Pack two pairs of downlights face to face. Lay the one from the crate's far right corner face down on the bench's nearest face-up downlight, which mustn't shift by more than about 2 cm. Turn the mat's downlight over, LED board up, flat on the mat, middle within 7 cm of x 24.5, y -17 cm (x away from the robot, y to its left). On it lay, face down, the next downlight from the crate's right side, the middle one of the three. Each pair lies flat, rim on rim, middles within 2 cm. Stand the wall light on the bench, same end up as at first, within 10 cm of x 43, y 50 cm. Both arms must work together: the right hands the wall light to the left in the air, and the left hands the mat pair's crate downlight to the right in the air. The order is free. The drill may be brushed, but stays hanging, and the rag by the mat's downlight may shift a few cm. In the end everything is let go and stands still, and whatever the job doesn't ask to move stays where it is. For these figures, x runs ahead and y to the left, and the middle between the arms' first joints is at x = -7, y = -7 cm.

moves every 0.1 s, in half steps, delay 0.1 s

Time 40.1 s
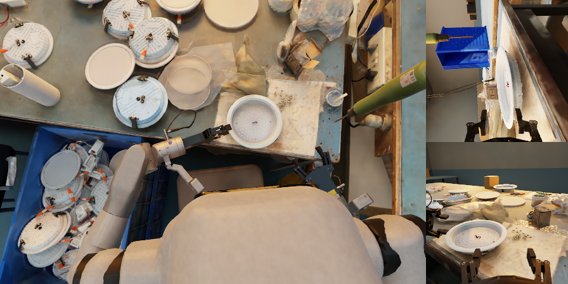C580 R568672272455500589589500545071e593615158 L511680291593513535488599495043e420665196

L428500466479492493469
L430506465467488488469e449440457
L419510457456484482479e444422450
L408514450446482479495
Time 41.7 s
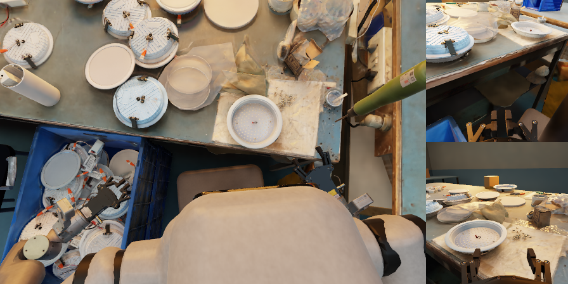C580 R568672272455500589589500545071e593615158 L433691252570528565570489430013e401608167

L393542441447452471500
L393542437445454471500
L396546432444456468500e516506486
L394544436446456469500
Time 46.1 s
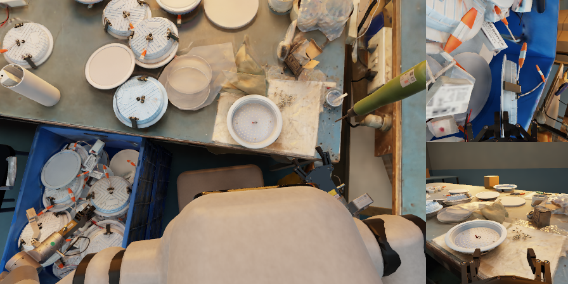C580 R568672272455500589589500545071e593615158 L385742229546564562534423554004e404641179

hold
hold
hold
hold
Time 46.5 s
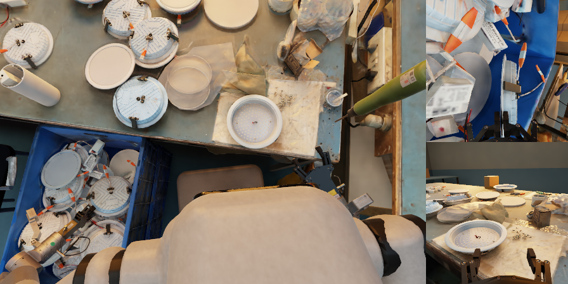C580 R568672272455500589589500545071e593615158 L385742229546563562534423554004e404640178

L502482500502500498497
L502464500
L502442498504502497497
L500428498507502495498
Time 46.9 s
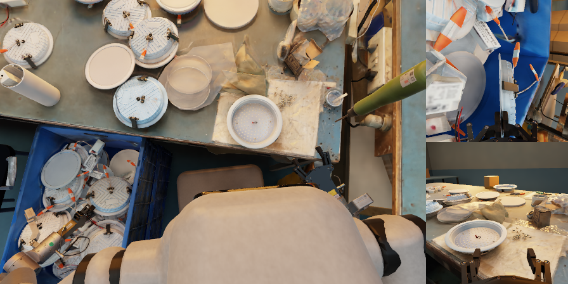C580 R568672272455500589589500545071e593615158 L386738230547562563533421552003e404637176

L511418510509500493498
L520416517509500495498
Re488504496 L528410520509502493498
Re486504496 L531406522511502491498
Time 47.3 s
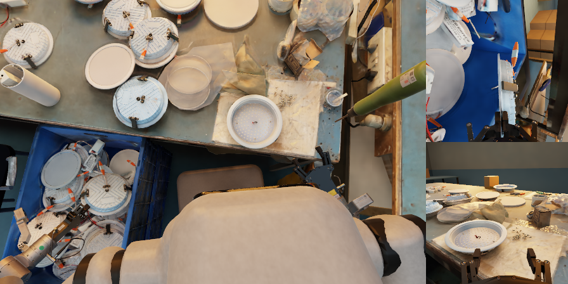C580 R568672272455500589589500545071e593615158 L388724232549557566530418548003e403627170

L537398525515504490498
L543390526520506486498
L547380528524510483498e527478467
L548376531526512483498e531490466
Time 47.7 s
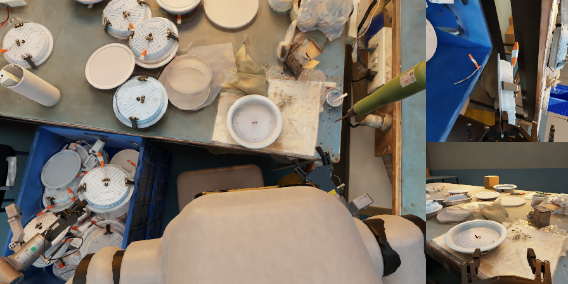C580 R568672272455500590590500545071e591616158 L398701238557543570524410536003e406616163

L556380546530508486498
L570392554526510485498
R493496509505496495492 L587414562520510485498
R484494518508492487492 L596430571518508486498e529532482
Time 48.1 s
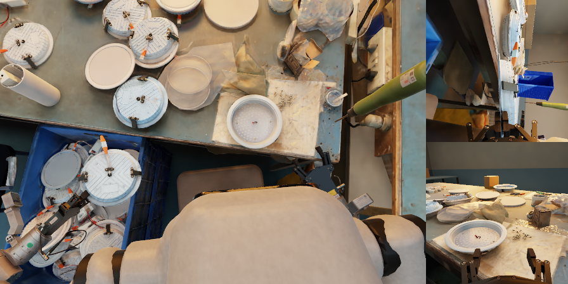C580 R568672272455500589589500545071e591616158 L409681245565525572516403519003e411615158

R469490536515488476484 L605444576518508486498e528546488
R461486549522486471484 L604450582518506488498
R451480564529482462484 L608458583514506488498
R442478573534478454484 L608460583511506489498
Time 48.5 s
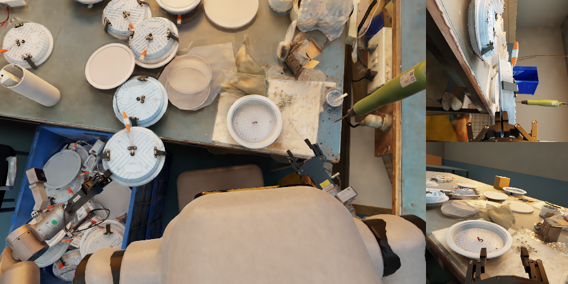C580 R562671277448500585584482552052e589623159 L429671260570513570509401509003e415622156

R440474573542478455484 L606468585511506491498e465522538
R442476569546480456484e505588555 L604474586511506491498e453522550
R446482559548482458484e503580557 L604486580505508493498
R445486549550480458484 L598486582505506495498
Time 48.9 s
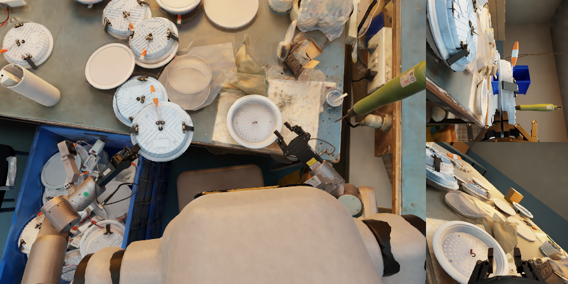C580 R548669291433499575558437551028e587642169 L452666279572504569503400503003e410630164

R449488548550482458489 L594490583504504497498
R449488550552484460495 L590492582504504497498
R451486548549484462500e509554566 L588494582504504497498
R453486548547486464500e532542567 L586494584
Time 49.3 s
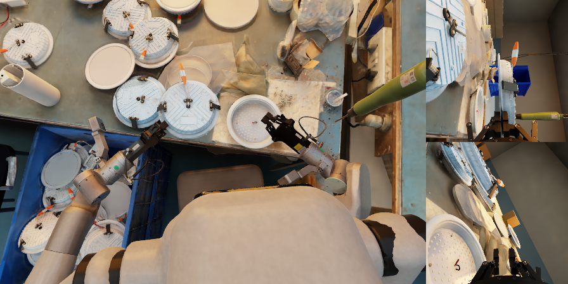C580 R537668300423498564528409530015e583656180 L471667295574502567501400502003e406641178

R457492535541484465500 L576494581
R464494528534486472500 L571490574
R475494521525490481500e541510540 L551492557
R480494515516494488500e555500529 L537492541
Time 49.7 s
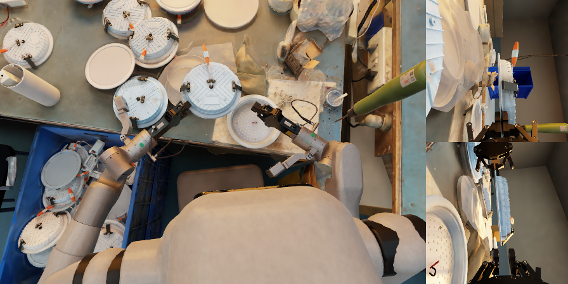C580 R530666307418499557505400505015e587662191 L486667310575502566501400501003e409655192

R490504503507494491500 L515496522
R496502499 L503496508
R498504498 L496500503
R498504498 L496500503
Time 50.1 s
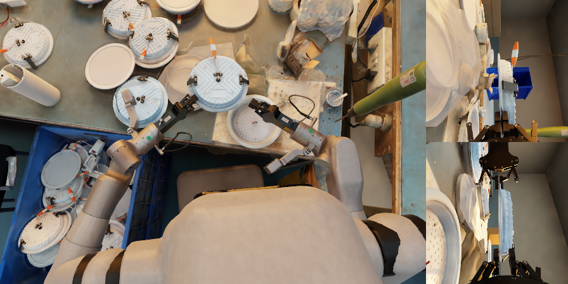C580 R528666309417500555500400500015e593662194 L490666313575501566500400500003e412659196

R498502498 L496500503
R498502498 L497498504
hold
hold
hold
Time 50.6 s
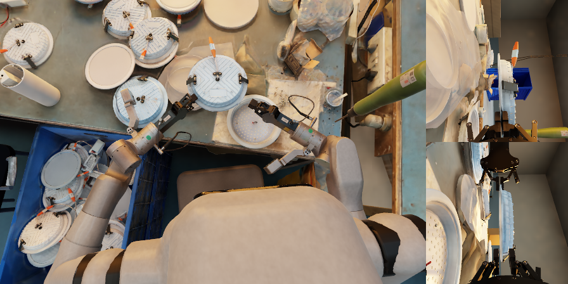C580 R528666308416500555500400500015e593662195 L489666314575500567500400500003e412659196

hold
R489504511
R477506521500502500500
R472502529
R470498526e497512526
R475496523e503508523
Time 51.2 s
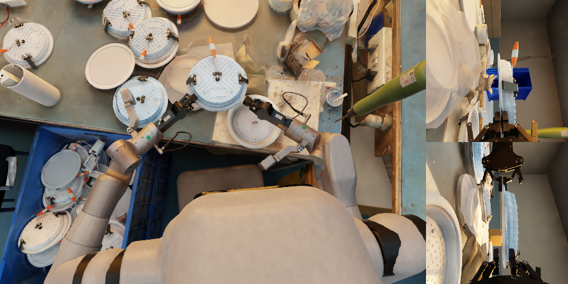C580 R524667312417500555500400500015e591664198 L489666314574500567500400500003e412659196

R480498515
R491498509500502500486
R497500504500502502486
R500498502500502502493
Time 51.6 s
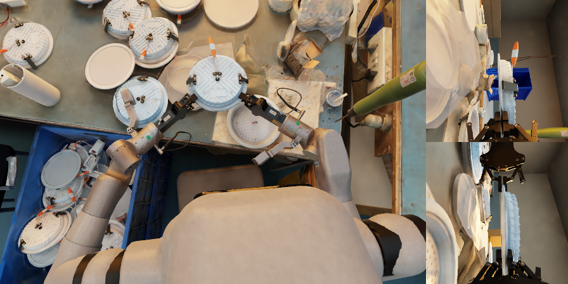C580 R520667314417500555500400500005e591666201 L489667314574501567500400500003e412659196

hold
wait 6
L500500498502500500518
L500500498500500500518
L500504498500502500514
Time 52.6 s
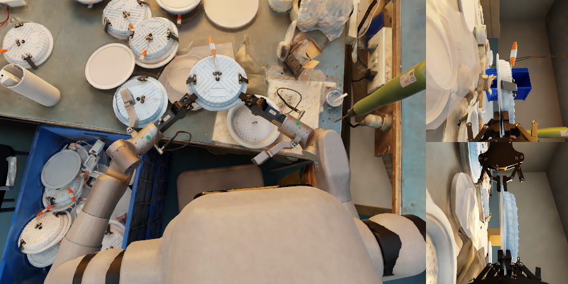C580 R520667315417500556500400500003e591666201 L489666314574500567500400500011e412659196

L500506498
L498508500
L500504500
hold
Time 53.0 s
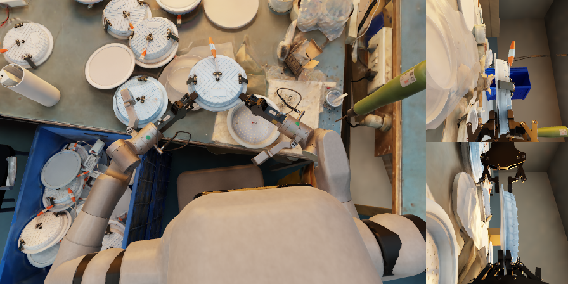C580 R521667315417500556500400500003e591666201 L489666314575499566500400499019e412659196

hold
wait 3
L487500488
L475500477
R516500488500498498498 L455502458
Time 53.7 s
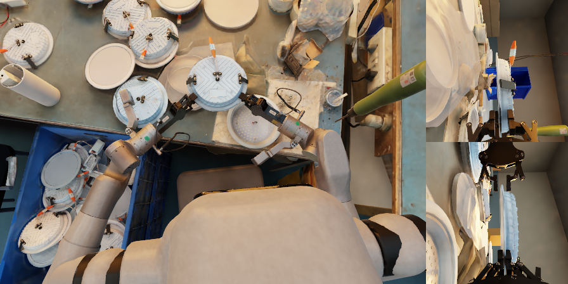C580 R520667315417500556501400500003e591665200 L487666312575499566500400499019e411657194

R529502476 L443500446
R554504457497498496498 L438502433498498502521
R570506441495496493498 L439500425498498502521
R586508429497496492498e577428440 L445500416496500501514
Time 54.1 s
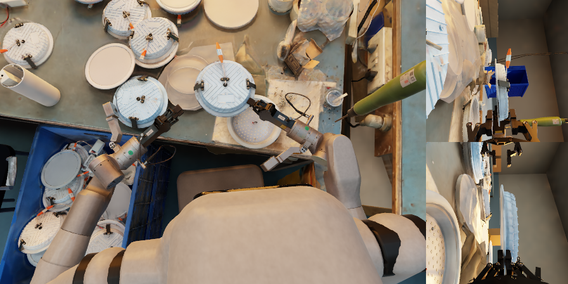C580 R528667309416501555500400501003e596661195 L476665302574499567499400498031e406646184

R591512423495496491498e583412438 L447500412
R582520430493496489498 L453500413
R569520436493496489498 L456500420
R550538454492498487498e544436474 L465498441
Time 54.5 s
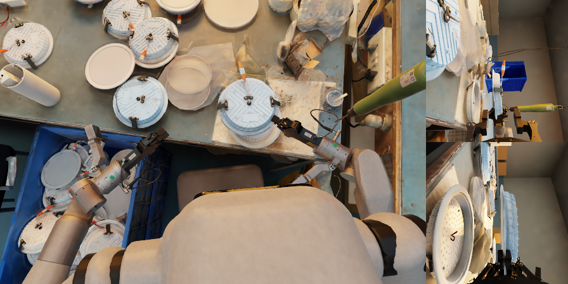C580 R545667296415505552495400502003e608648185 L466664285575499566500400499039e405633171

R538556469490500483498e546444488 L475498458
R521564481488500480498 L489498478
R509556491490500483498 L495500493
R500540500493500489498
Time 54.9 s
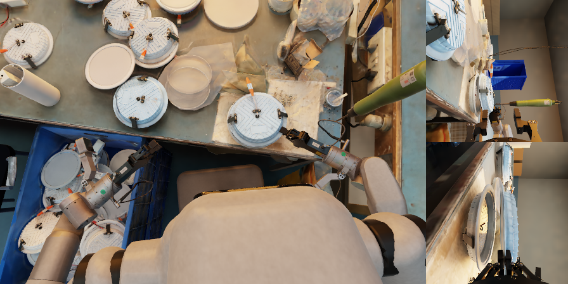C580 R551677290416517552485402508003e614640183 L462664278575500567500400500039e408627164

R498532502495500491498e517494512 Le506508497
R500526500495500493514e517492508 Le506508497
R503518496497500496507
R502508498
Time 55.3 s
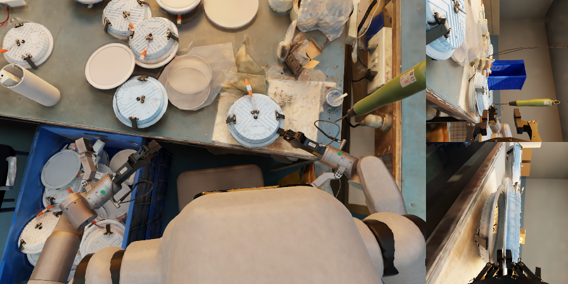C580 R551681291417522551481402511008e616639184 L462664278575500567500400500039e409628164

R500506498
R502506498
R502506498
R502504500
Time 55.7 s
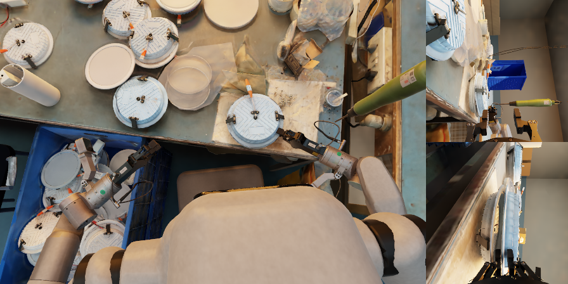C580 R551681290417522551481402511010e616639184 L462664278574500567500400500039e409628164

hold
hold
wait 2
R500502500495500491500
R500502500492500485500
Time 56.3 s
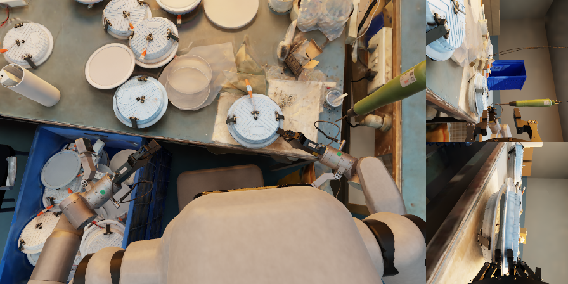C580 R551682291418524551480403512009e616638184 L462664278574500567500400500039e409628164

R500500498487498476500
R503500496482498469500
R503500494484498472500
R501500494487498476500
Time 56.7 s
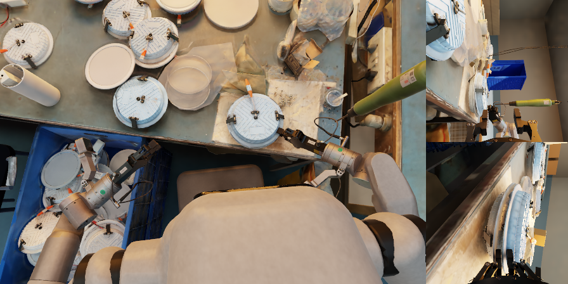C580 R551683291423543548464410523009e619635184 L462664278575500567500400500039e409628164

R510500489494498485500
R518494484499496494500
R532494472500498502522
R539492465503500508522
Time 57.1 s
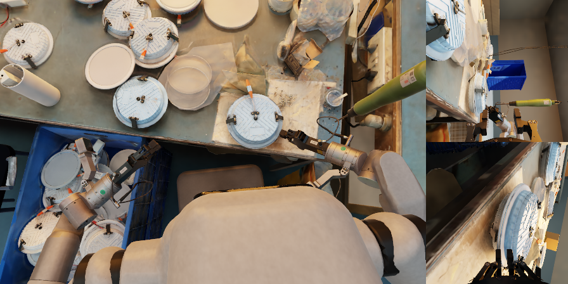C580 R554683289427551545455414526009e622632185 L462664278575500567500400500039e409628164

R552492454504502513515
R557488449508504517500
R548492458506504515500e486456466
R536496468503504510500e508452485
